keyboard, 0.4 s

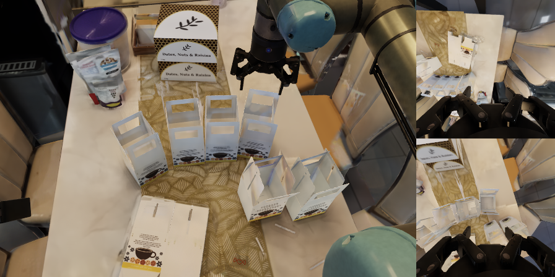R 127 558 547, 0 100 0, 98 0 -20, 87. L -327 466 198, -6 88 48, -99 1 -15, 88. Camera 902, 0 81 59, 100 0 0

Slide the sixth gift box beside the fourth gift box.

esc
